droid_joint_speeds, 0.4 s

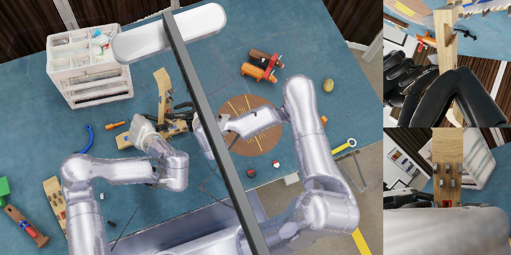R joints 71 -91 47 -106 41 90 8, 426 -47 169, 63 74 -23, 48 -61 -64, 54, tips -16 91 123, -32 131 144, -31 74 86, -43 74 67, -58 71 57. L joints -87 -103 -42 -93 -35 95 16, 415 -11 151, 42 -79 -44, 74 58 -34, 18, tips 18 97 113, 43 110 139, 34 77 77, 47 83 63, 62 81 51. Camera -24 59 1262, 33 -12 -94, -35 -94 0

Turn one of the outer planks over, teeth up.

[0.06, -0.06, 0.01, 0.15, 0.00, -0.05, -0.05, 0.38, 0.000, 0.000, 0.000, 0.000, 0.002, 0.000, 0.000, 0.000, 0.000, 0.000, 0.000, 0.000, 0.000, 0.000, 0.000, 0.00, 0.00, 0.00, 0.00, 0.00, 0.00, 0.00, 1.00, 0.000, 0.000, 0.000, 0.000, 0.000, 0.000, 0.000, 0.000, 0.000, 0.000, 0.000, 0.000, 0.000, 0.000, 0.000]
